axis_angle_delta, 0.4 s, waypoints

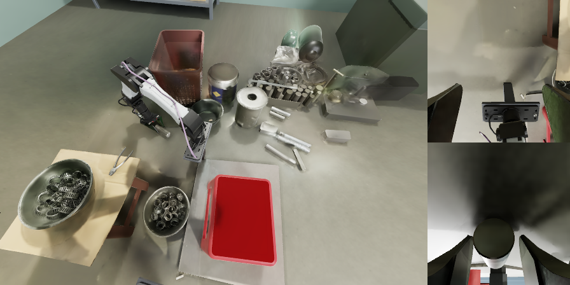R 315 -428 18, -26 12 -96, -36 -93 -1, 48. L 270 351 510, 46 -1 -89, 0 -100 1, 87. Camera -150 0 811, 11 -46 -88, -97 -24 0

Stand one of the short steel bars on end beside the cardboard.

right position: -1.5 0.6 -0.4; rotation: 0.15 0.99 0.04 3.7; gripper: 4.9
left position: 0.0 0.0 0.0
